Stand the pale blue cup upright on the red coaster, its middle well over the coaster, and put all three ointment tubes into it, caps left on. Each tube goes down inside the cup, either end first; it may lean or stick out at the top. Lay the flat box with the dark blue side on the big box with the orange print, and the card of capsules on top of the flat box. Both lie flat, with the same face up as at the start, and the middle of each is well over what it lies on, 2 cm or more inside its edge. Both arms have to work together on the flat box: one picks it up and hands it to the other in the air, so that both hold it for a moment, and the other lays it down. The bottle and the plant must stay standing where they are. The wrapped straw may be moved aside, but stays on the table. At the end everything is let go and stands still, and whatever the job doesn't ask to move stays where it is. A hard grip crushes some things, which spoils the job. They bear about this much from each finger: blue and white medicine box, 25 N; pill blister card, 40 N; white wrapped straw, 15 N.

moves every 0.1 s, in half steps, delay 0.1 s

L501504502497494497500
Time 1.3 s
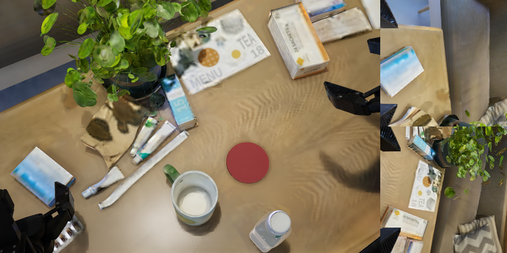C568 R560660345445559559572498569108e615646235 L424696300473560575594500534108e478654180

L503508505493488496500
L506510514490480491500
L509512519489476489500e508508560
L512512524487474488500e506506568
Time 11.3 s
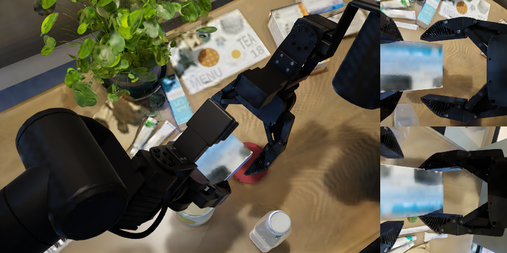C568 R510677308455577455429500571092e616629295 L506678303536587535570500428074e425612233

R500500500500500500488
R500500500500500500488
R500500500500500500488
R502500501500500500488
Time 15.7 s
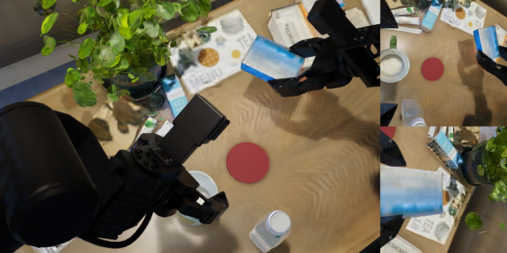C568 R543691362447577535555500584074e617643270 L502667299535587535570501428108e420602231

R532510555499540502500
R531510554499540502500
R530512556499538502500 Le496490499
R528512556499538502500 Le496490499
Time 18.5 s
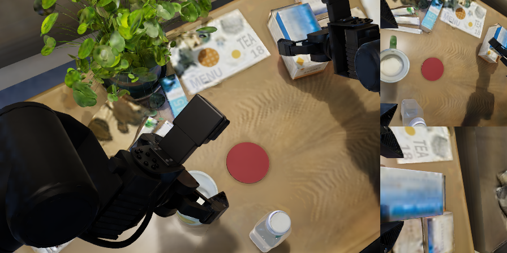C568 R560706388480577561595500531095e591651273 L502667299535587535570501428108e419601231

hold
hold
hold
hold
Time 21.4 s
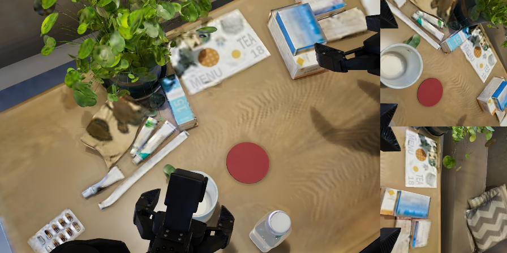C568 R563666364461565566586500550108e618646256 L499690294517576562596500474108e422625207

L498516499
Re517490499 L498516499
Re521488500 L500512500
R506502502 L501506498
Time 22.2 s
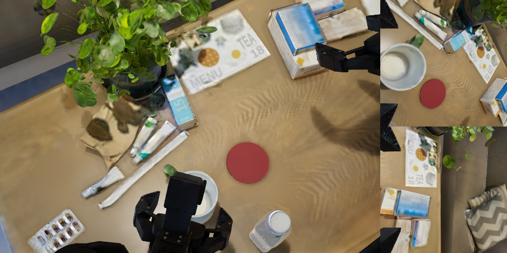C568 R563666364461565566586501550108e620644257 L499693294517576562597500474108e423625206

hold
hold
hold
hold
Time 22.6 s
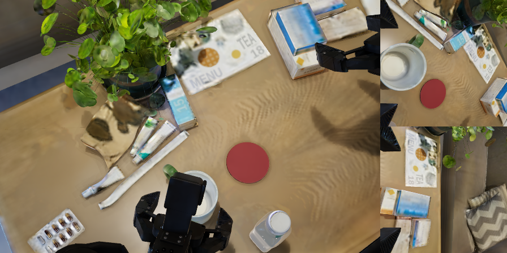C568 R563666364461565566586500550108e620644257 L499693294517576562597500474108e423626206

L502500499500492500500
L503500497500488500500
L510500494499488498500
L507498496500488500500
L508516508500494500500
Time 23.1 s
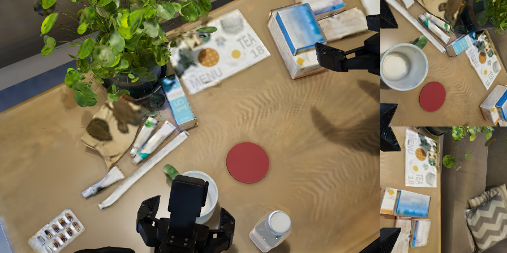C568 R563666364461565566587500550108e620644257 L499694293510577563599501483108e425628206

L509536521
L503552528
L503558526
L503536513
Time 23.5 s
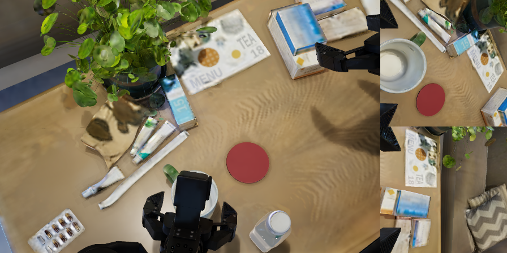C568 R563666364461565566587500550108e620644257 L500701297511576564599500483108e428631208

L501532511
L503532518
L502532515e518518501
L502514507500498500460e511512497
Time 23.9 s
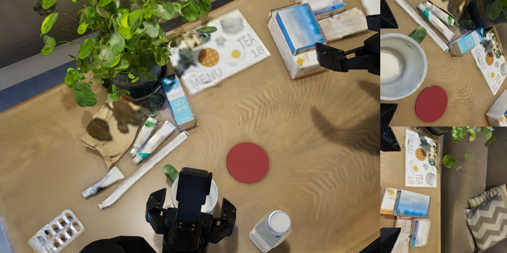C568 R563666364461565566587500550108e620644257 L501708300511577563598500483108e431634210

L499502504501498498460
L499498504501500498460
L495500503500500500460
L495500503499498502460
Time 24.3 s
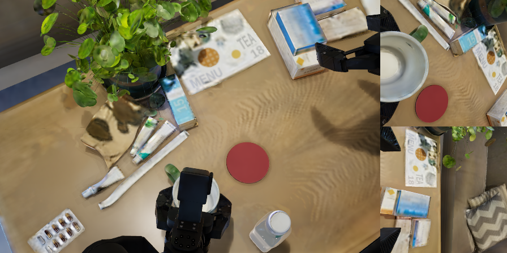C568 R563666364461565566587500550108e620644257 L502709301511576563599499483086e432635210

L495500503499498502460
L498500501500500500460
L498486501
L498472501
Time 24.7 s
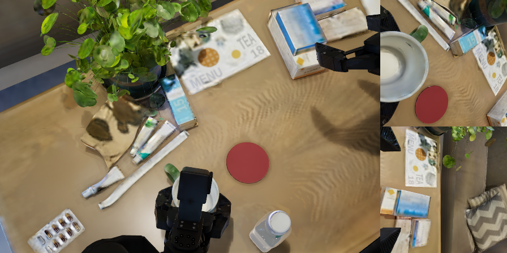C568 R563666364461565566587500550108e620644257 L501709301511577563599500483086e432635210

L501458504
L500456506
L500472506
L500486506
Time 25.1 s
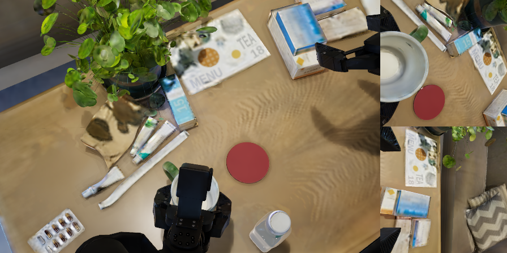C568 R563666364461565566587500550108e620644257 L501703300511577563599500483086e430633210

L501494502
L501494502
L501494502
L501496502
hold
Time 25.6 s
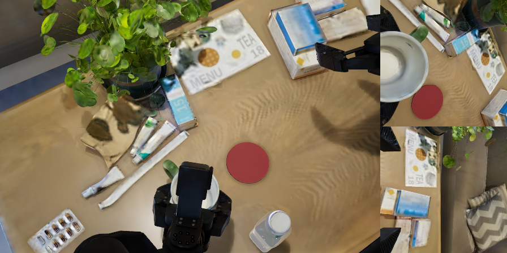C568 R563666364461565566587500550108e620644257 L501702301511577563599500483086e431633211

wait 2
L513498520500504500490
L524498540500508500490
L531498554502512501490
L529500558502512501490
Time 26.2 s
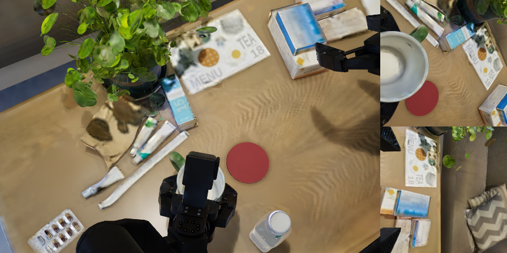C568 R563666364461565566587500550108e620644257 L505702306514577563598500479086e432634215

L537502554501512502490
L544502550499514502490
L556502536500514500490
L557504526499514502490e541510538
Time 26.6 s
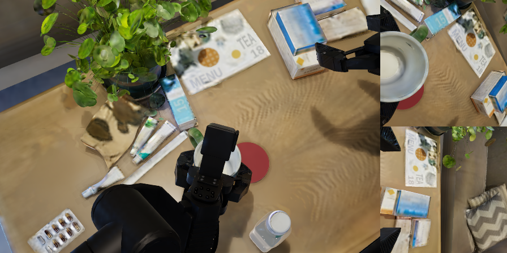C568 R563666364461565566587500550108e620644257 L513701316519576562596500471086e438634226

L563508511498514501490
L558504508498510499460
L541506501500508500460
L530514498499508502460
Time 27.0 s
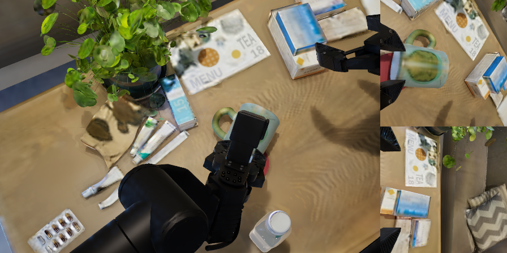C568 R563666364461565566587500550108e620644257 L525701320524576560593500463037e445635232

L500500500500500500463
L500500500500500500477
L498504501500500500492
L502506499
